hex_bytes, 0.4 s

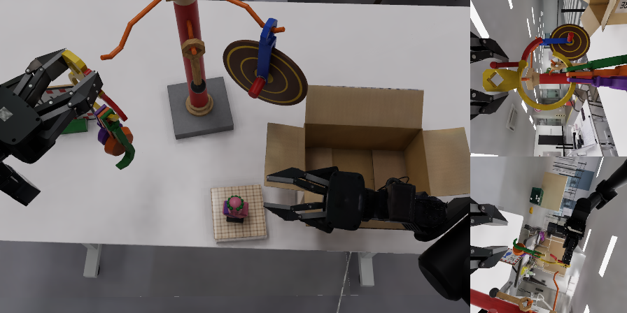R 58 634 222, -99 0 13, 13 -28 95, 33. L -200 483 330, 63 4 78, -78 -1 63, 45. Camera 861, 0 91 40, 100 0 0

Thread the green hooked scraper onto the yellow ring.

800800800800800800B078B87F49367EC7FD7E6FFF
